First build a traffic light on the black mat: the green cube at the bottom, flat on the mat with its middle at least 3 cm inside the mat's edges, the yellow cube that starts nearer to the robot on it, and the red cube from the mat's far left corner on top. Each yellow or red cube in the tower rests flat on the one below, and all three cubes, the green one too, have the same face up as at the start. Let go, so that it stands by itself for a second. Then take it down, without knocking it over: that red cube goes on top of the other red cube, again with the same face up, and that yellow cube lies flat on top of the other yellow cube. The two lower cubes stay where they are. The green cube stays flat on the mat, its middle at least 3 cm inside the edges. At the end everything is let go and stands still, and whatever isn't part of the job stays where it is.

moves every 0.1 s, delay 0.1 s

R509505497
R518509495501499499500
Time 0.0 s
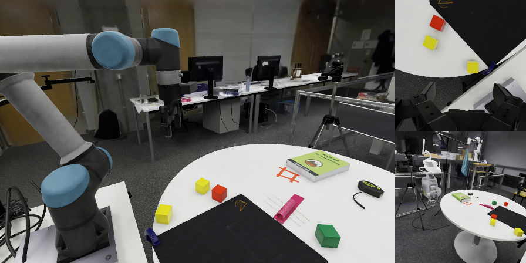C522 R476567399500600499476499403085

R540521488
R560531482
R576540477501498500500
R587546473
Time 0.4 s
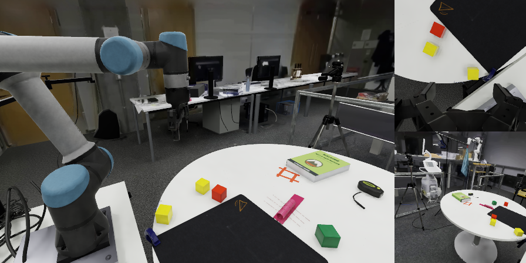C522 R485570397501600500477500403085

R593549471500497501500
R596551470
R598552470500497501500
R599552469500497500500
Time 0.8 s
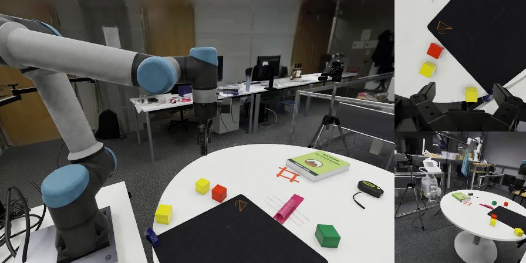C522 R506581391500600500479500402085

R599553469500497500500
R599553469500497500500
R598553469500497500500
R598553469500497500500
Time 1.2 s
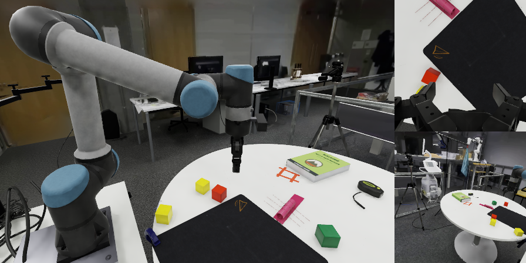C522 R530593384500600500481500402085

R598553469500497501500
R598553469500497501500
R599553469500497501500
R598553469
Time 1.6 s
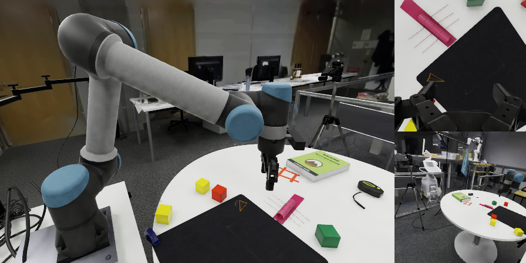C522 R557606376500600500484500401085

R598555469500497500500
R597556469
R593560470
R589564471500498501500
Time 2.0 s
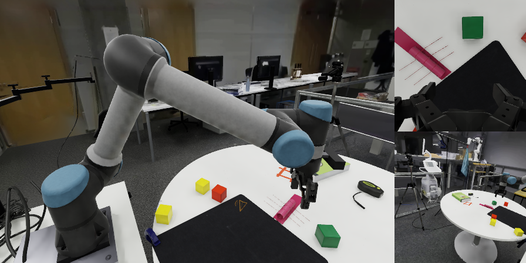C522 R581619368501600500486500401085

R569561477
R550556483
R530542489
R515529493
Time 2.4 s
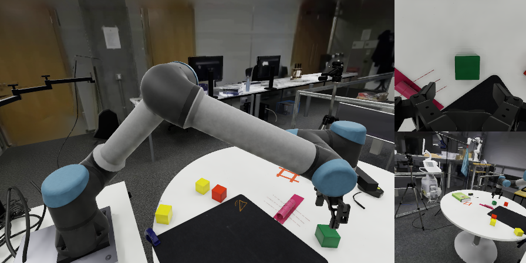C522 R598632363500600500488500401085

R507518495
R502510497
R500507497
R500505498
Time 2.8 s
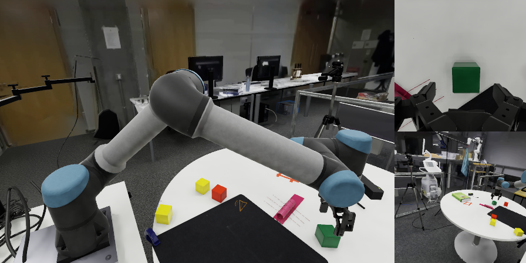C522 R600635363500600500488500401085

R499504498
R499502499
hold
hold
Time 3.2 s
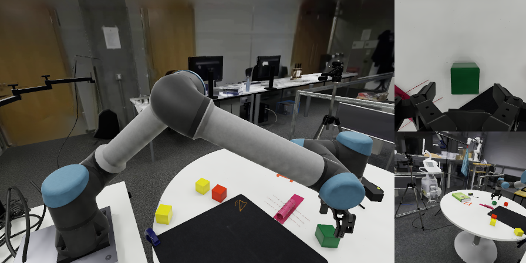C522 R600636362500600500488500401085

hold
R500515500500498500500
R500531499500497500500
R500540499500497500500
R500544499
R500537499
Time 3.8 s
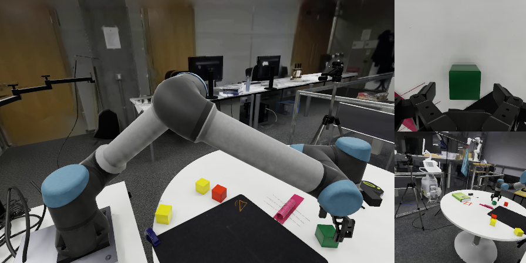C522 R600642362500600500490500401085

R499529500
R499518500500500500460
R499509500500500500460
R499504500500500500460
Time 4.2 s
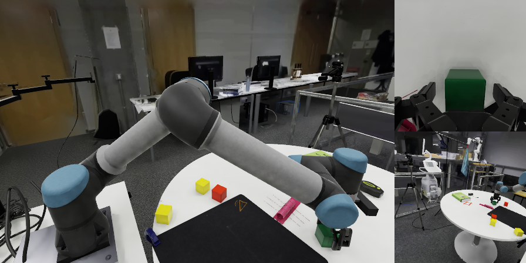C522 R600649362500600500490500400085

R500501500
R500491500500500500460
R500481501500500500460
R500481501500500500460
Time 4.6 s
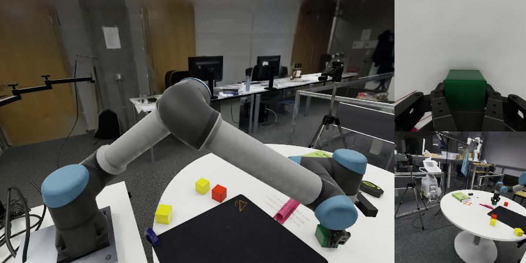C522 R600649362500600500490500400046

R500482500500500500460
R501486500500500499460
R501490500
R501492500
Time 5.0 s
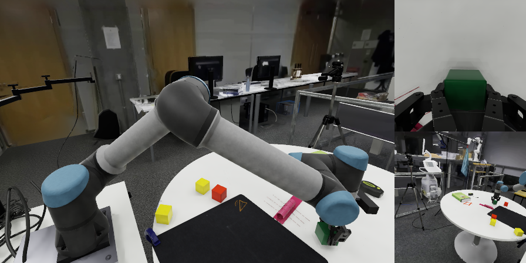C522 R599647362499600500490500400046

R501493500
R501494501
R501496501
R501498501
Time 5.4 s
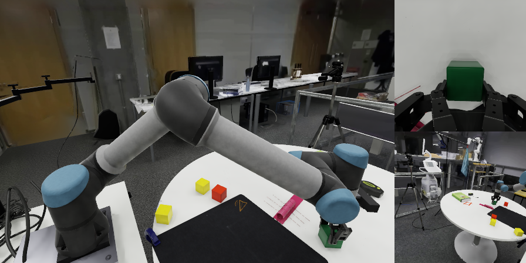C522 R599645362500600500490500400046

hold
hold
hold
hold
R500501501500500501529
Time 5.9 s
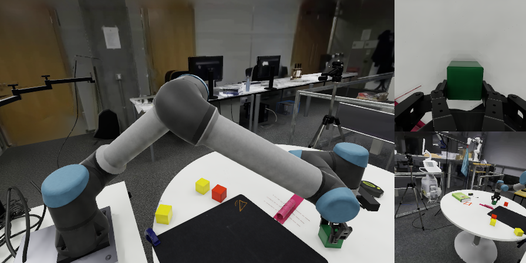C522 R600644362500600500490500400046

R500502500500500501529
R505509500500500501529
R509516499500500501529
R509520499500500500528
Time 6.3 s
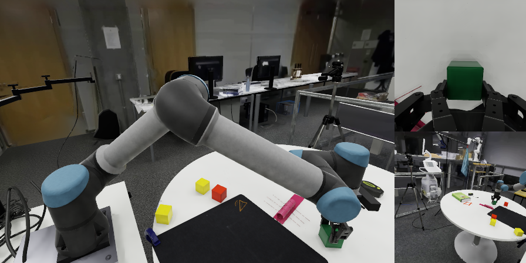C522 R600645362500600500490500400061

R506521500500500500514
R503516500500500500460
R501510500500500500460
R501506501500500500460
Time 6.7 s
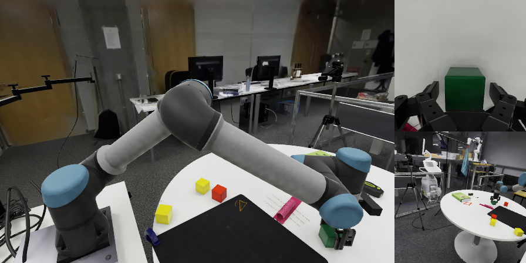C522 R602648361500600500490500400075

R500504501
R500493501500500500460
R500483501500500501460
R500484501500500501460
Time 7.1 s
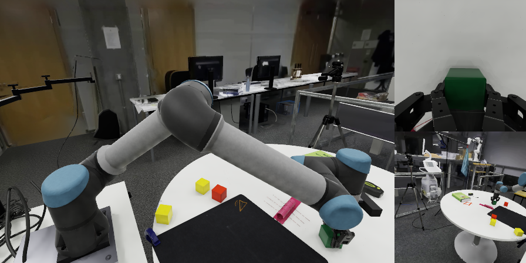C522 R602649361500600500490500400046

R500485501500500500460
R500490501500500500460
R500493501
R500495501
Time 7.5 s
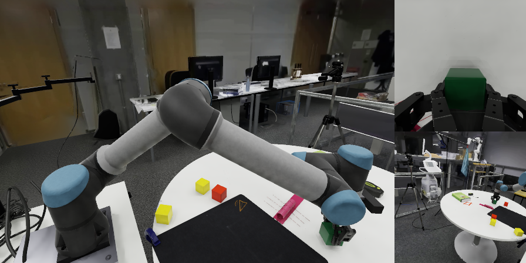C522 R602646361500600500490500400046

R500496501
R500497501
R500498501
R500499500
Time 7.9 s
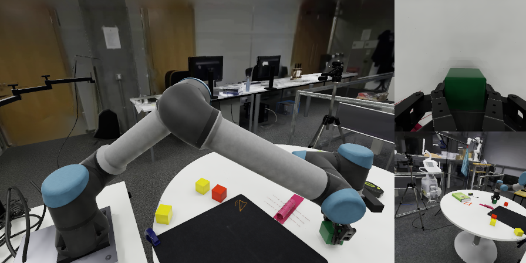C522 R602645362500600500490500400046

hold
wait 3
R498491500
R496481501
R473473507
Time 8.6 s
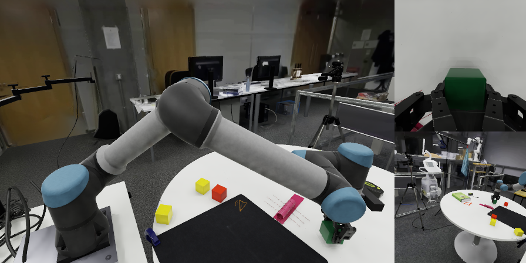C522 R602644362500600500490500400046

R450468514
R425473521
R407480526
R396488529
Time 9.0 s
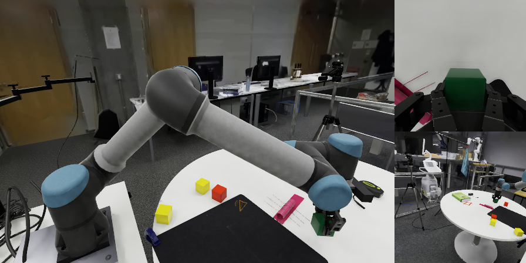C522 R589637365500600500490500400046

R389494530
R386498531
R384500532
R384504532
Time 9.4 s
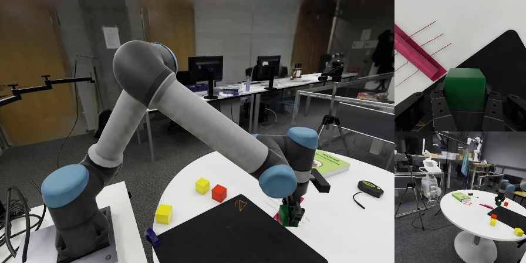C522 R563635372500600500490500400046

R384508532
R394517529
R404525526
R427531520
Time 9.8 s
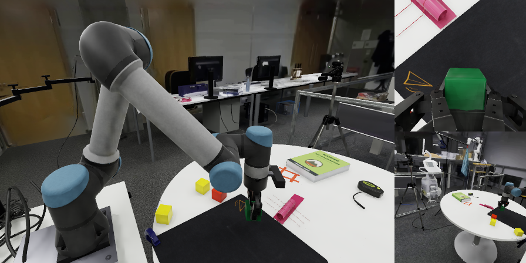C522 R539637379500600500490500400046

R447535514
R467530509
R481525505
R490517503
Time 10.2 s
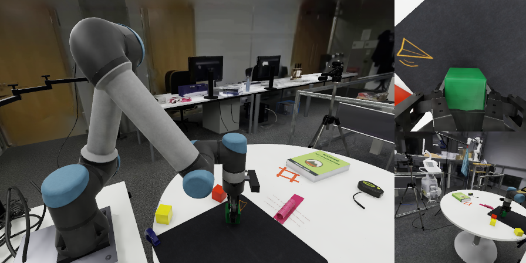C522 R524644383500600500490500400046

R495512502
R497507501
R498505501
R498504500
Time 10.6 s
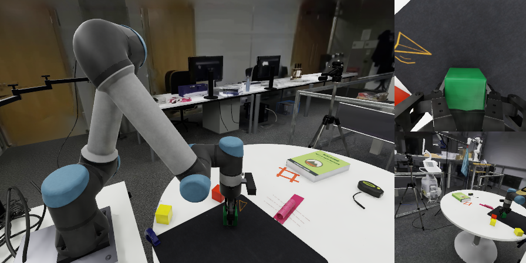C522 R523646383500600500490500400046

R499504500
R499503500
R499502500
hold
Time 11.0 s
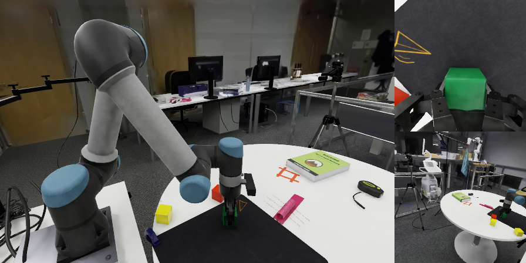C522 R523647384500600500490500400046

hold
hold
hold
R501500500500500500539
R501501500500500500539
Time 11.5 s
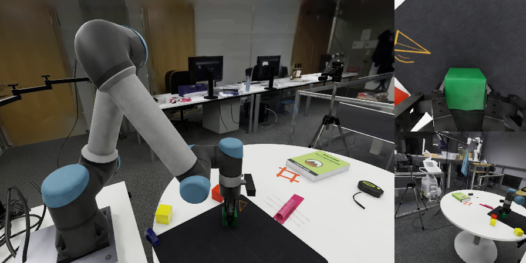C522 R523647384500600500490500400046

R497492500500500500539
R494483501500500500539
R470475503500501500538
R446470505500502500523
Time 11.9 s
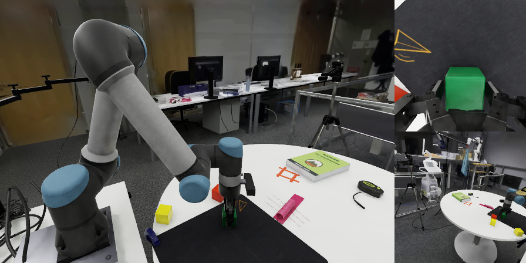C522 R522646384500600500490500400069

R421472508500504500508
R403475509500505500500
R392480510500506500500
R386484511500507500500
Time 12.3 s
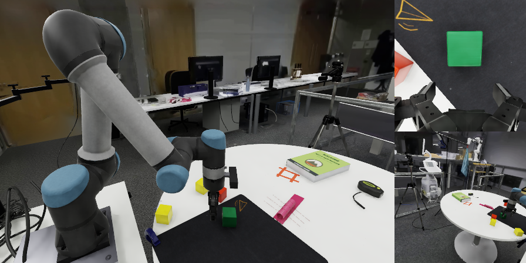C522 R506640385500600500487500401085

R384489511500507499500
R384492512500507499500
R402498510500505499500
R419503508500504500500
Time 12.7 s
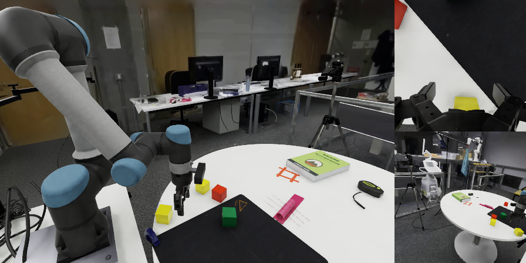C522 R475636388500600500481500402085

R446504505
R467504503
R482502502
R491501501
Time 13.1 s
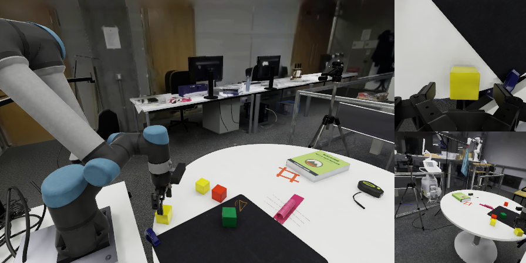C522 R463637389500600500479500402085

R496501501
hold
hold
hold
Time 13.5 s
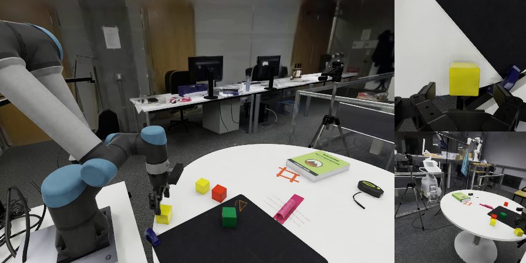C522 R461637390500600500479500402085

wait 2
R501513499
R501528499
R501536499
R501540499
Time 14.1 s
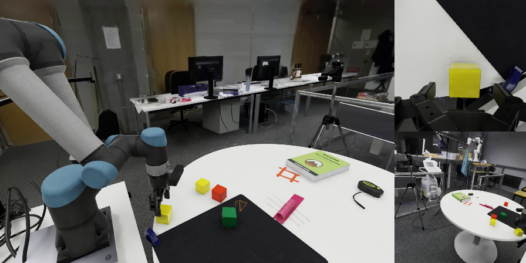C522 R461641390500600500479500402085

R500534499
R500526499
R500516499500500500460
R500508499500500500460
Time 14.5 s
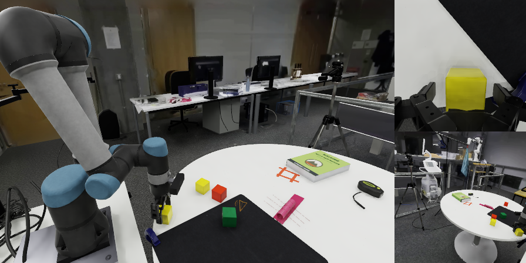C522 R461648390500600500479500402085

R500503499500500500460
hold
R500490499500500500460
R500480499500500500460
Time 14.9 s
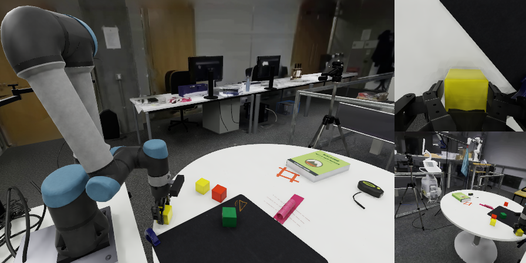C522 R461649390500600500479500402054

R500481499500500500460
R501484499500500500460
R501490499500500500460
R502495499
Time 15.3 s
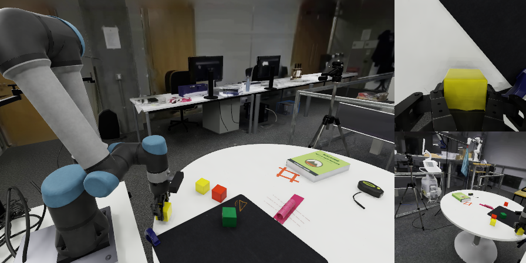C522 R461645390500600500479500402048

R502497499
R502498499
R502499499
hold
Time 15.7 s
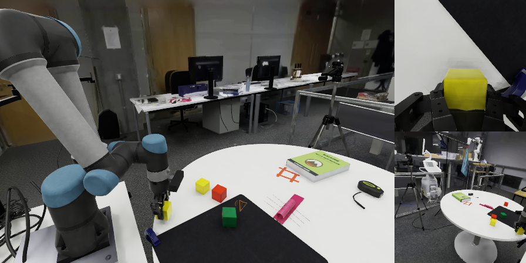C522 R461644390500600500479500402048

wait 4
R501491500
R503481500
R523469498
R544459496500499500490
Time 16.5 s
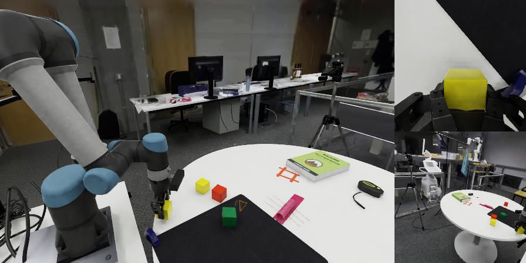C522 R462642389500600500479500402048

R567459494500498500490
R585461492500496500490
R597467491500495500490
R604473490500495500490
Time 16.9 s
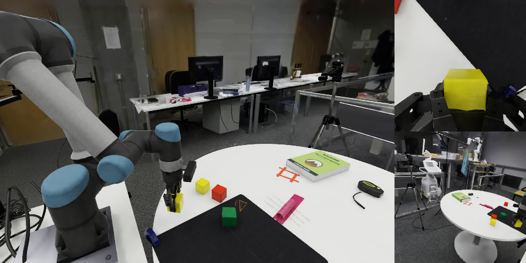C522 R479632388500600500481500402048

R608480490500494500490
R609486490500494500490
R600499491500494500490
R590509492500495500490
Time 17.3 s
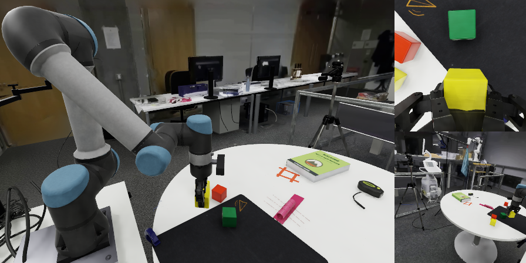C522 R502627386500600500485500401048

R568519494500496500490
R548526495500497500490
R530524497
R517521498
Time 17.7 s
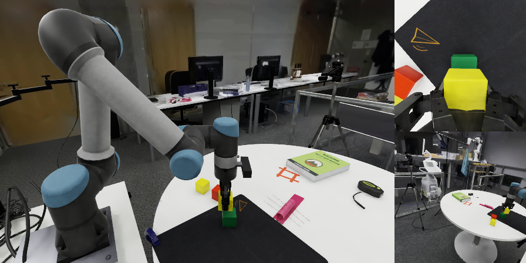C522 R521632384500600500489500401048

R508514499
R504509500
R502505500
R501503500
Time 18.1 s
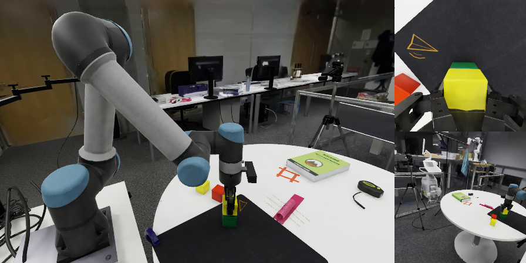C522 R523635384500600500490500401048

hold
hold
hold
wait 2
R500500501500500501537
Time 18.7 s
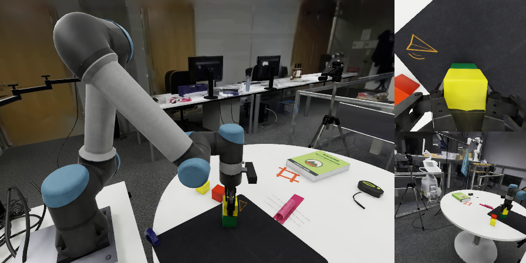C522 R523635383500600500490500401048

R500501501500500501537
R500493501500500501537
R499484501500500500537
R498466508500504500537
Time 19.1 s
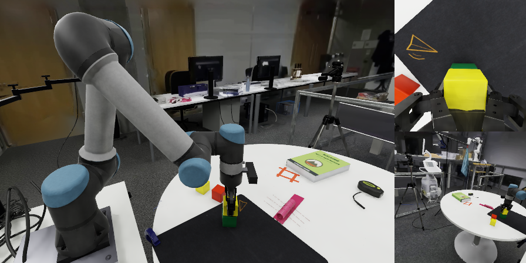C522 R523635383500600500490500401056

R497449515500509500522
R493451535500517500507
R490457553500524500500
R487479571500531500500
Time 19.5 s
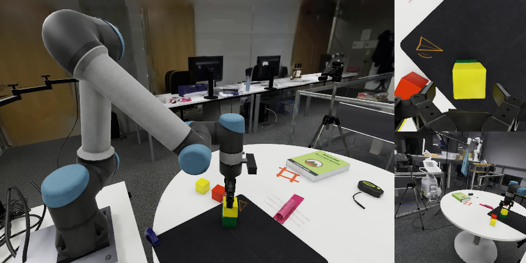C522 R523626387500600500483500401084

R485498583500535499500
R485522582500536499500
R485540577500536499500
R489546558500529500500
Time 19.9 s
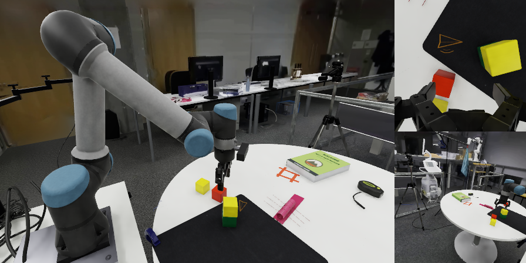C522 R520624404500600500457500410085

R491545540500523500500
R493534523500515500500
R495522513500509500500
R496513507500505500500
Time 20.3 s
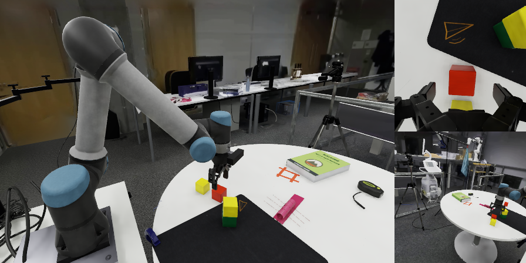C522 R518634415500600500439500421085

R497507504
R497504502
R498502502
R498501501
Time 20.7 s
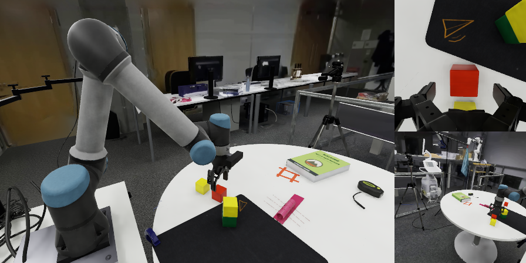C522 R518636416500600500436500423085

hold
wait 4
R500514500
R500528500
R500537500
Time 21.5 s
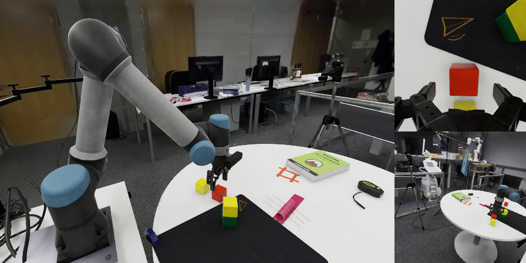C522 R517638417500600500436500423085

R500541500
R500534500
R500527500
R500516500500499500460
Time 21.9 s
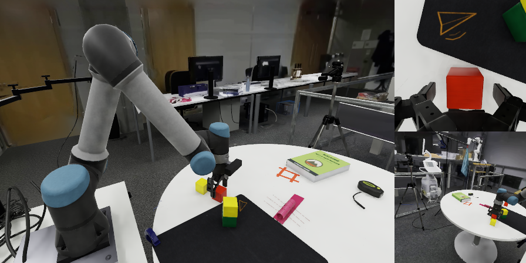C522 R517646417500600500436500423085

R500508500500499500460
R500503500500499500460
hold
R500491500500500500460
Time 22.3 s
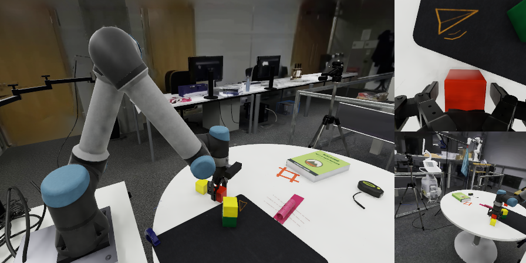C522 R517649417500600500437500423061

R500481500500500500460
R500481500500500500460
R500484500500500500460
R501489500500500500460
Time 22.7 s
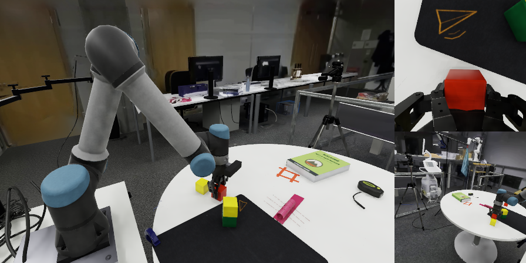C522 R517646417500600500437500423046

R501493500
R502495500
R502498500
hold
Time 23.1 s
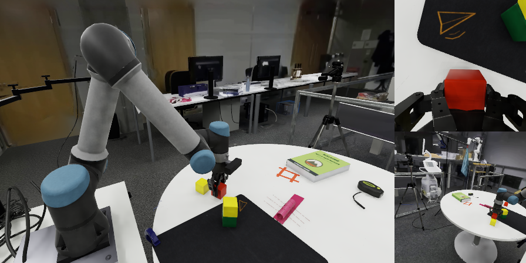C522 R517644417500600500437500423046

hold
hold
hold
hold
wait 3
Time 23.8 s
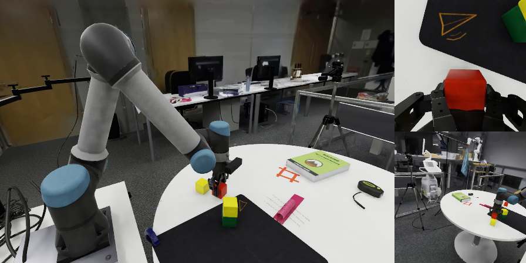C522 R517644417500600500437500422046

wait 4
R499490500
R499481500
R501458493500495500490
R503437486500490500490
R507426467501482499490
R510422450501475499490
